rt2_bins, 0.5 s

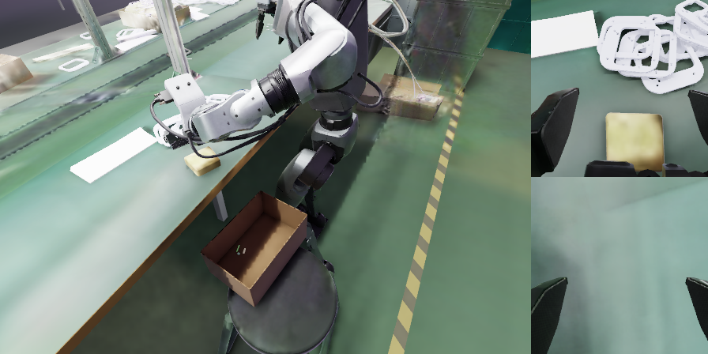R 227 -121 100, 2 53 -85, 100 -5 -1, 81. L 106 357 93, 79 -28 -54, -33 -94 0, 81. Camera -294 632 424, 41 -54 -73, -82 -57 -4

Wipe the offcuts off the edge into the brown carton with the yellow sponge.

0 128 128 128 128 128 128 0 128 128 129 128 128 128 1
